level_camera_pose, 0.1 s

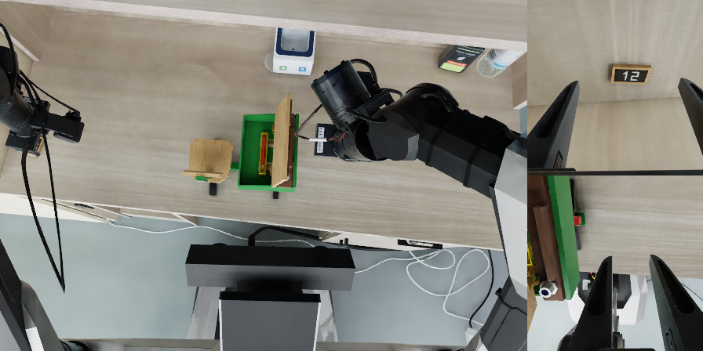R 130 604 200, -2 96 28, 100 4 -6, 27. L -476 753 267, -20 98 1, -16 -2 -99, 74. Camera 830, 0 97 23, 100 0 0
R533651300498596528600504494027 L381688317480598501484498401074

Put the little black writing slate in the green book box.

L371693317476597506474500403074
